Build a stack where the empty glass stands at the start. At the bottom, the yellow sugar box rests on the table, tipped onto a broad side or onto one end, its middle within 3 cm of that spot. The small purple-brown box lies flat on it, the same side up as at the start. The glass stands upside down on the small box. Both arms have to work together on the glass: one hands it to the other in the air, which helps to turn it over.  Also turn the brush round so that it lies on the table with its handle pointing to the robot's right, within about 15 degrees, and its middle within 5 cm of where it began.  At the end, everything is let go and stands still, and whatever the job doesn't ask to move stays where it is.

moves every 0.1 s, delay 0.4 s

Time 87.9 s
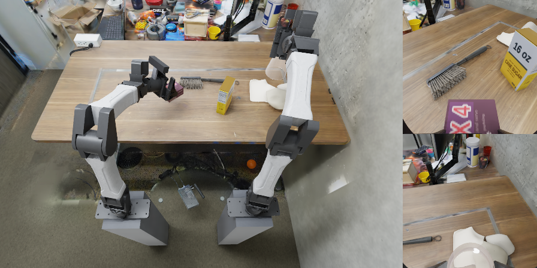C559 R581636419517553583598501479059 L477679416562548562572497431057

L545480503497481499490
L542493500496485500490
L540493499497488500490
L541488499499491499490
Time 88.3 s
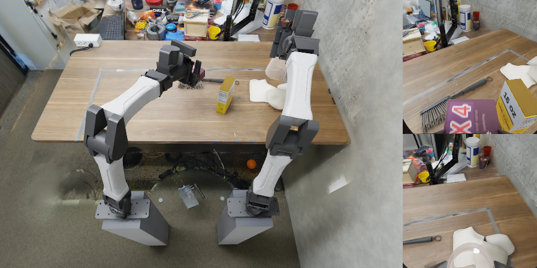C559 R581636419517553583598501479059 L500658420551539577583500445057

L543481500501493497490
L540482499502494496490
L536486498502495496490
L519495497502495496490
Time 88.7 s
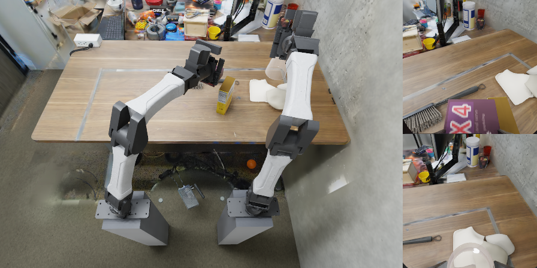C559 R581636419517553583598501479059 L519663422543544579588500452057

L505500498503495495490
L495498498503495495490
L493484501505496494490
L492474500505497494490
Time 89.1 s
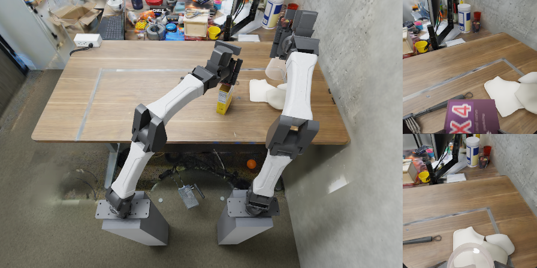C559 R581636419517553583598501479059 L534664422543542580588499452057

L492475500504497495490
L492475499503497496490
L492476499502497496490
L492476498502497497490
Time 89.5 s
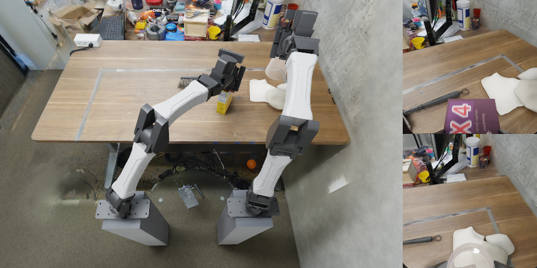C559 R581636419517553583598501479059 L536670422543541581589499454058

L491476498502497497490
L492477498502498497490
L493477498502498497490
L495478499503499497490
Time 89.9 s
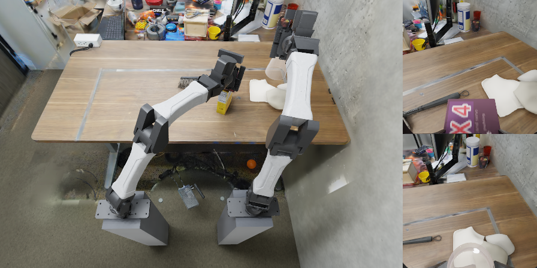C559 R581636419517553583598501479059 L536670422543540581589499454058

L498481500503500497490
L500488500
L502497500
L502503501
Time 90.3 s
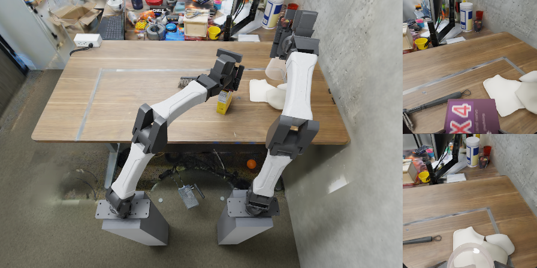C559 R581636419517553583598501479059 L534667421541540582590498456058

L503504501
L503503501
L503502501
L503502501
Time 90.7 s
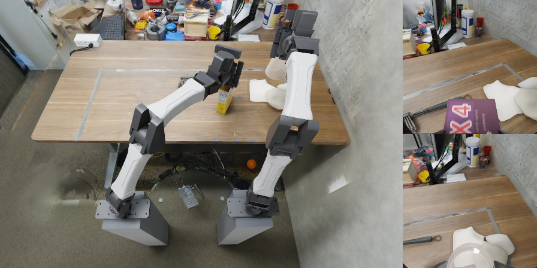C559 R581636419517553583598501479059 L533663421542538583590497456058

L502503501
L502503500
L501504500
L501504500
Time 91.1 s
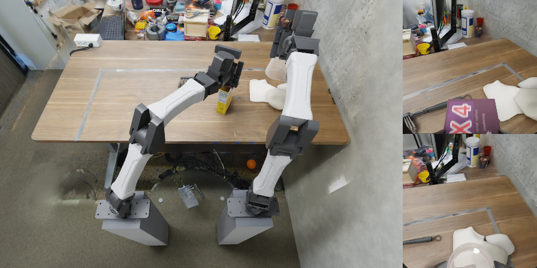C559 R581636419517553583598501479059 L533663421542537583590497456058

L501504500
R501500500 L500510501
R501499500 L499516502498500501490
L498520502
L498518502497500501490
L499515503
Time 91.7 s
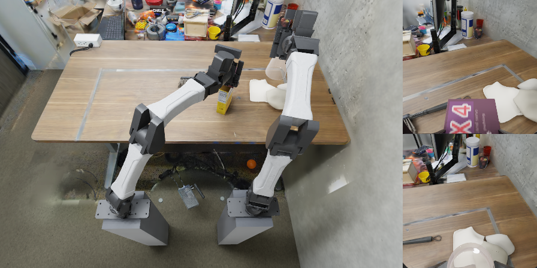C559 R581636419517553583598501479059 L533663422542536583590497456058

L500512503
L501513502498500500490
L501513501
L501510501
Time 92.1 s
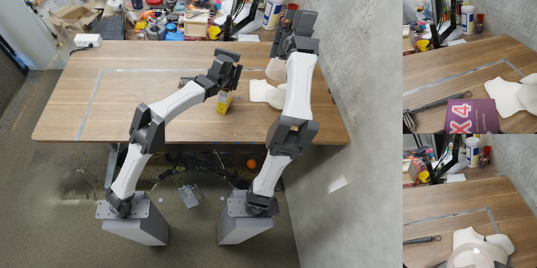C559 R581636419517553583598501479059 L533668422542539582590497456058

L501510501
L501510501
L501510501
L501510501498499501517
